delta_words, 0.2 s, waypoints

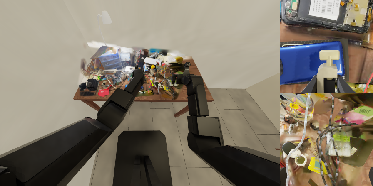R 296 460 396, 0 70 71, 100 0 0, 99. L -13 547 438, -2 93 36, 99 -4 14, 23. Base. Camera 645, 0 87 50, 100 0 0

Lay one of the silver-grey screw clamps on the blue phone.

R right 0 tipaway 0 close 1 L right 8 down 30 away 7 cw 2 close 23
